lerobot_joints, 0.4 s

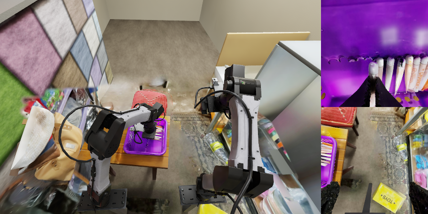R joints -14 78 98 -85 -6 -12, 276 -275 308, 43 0 -90, -1 -100 -1, 94. L joints -36 115 80 -55 0 -116, 299 11 37, 1 0 -100, 98 -20 1, 8. Camera -125 -19 810, 64 -4 -76, -5 -100 1
{"right_j1.pos": -13.7, "right_j2.pos": 77.9, "right_j3.pos": 98.0, "right_j4.pos": -84.8, "right_j5.pos": -5.7, "right_j6.pos": -12.0, "right_grip.pos": 100, "left_j1.pos": -36.4, "left_j2.pos": 114.8, "left_j3.pos": 80.4, "left_j4.pos": -54.5, "left_j5.pos": -0.5, "left_j6.pos": -115.6, "left_grip.pos": 8}

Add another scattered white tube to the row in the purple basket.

{"right_j1.pos": -13.7, "right_j2.pos": 77.9, "right_j3.pos": 98.0, "right_j4.pos": -84.8, "right_j5.pos": -5.7, "right_j6.pos": -12.0, "right_grip.pos": 100, "left_j1.pos": -37.1, "left_j2.pos": 114.7, "left_j3.pos": 79.5, "left_j4.pos": -55.0, "left_j5.pos": 0.0, "left_j6.pos": -116.5, "left_grip.pos": 4}
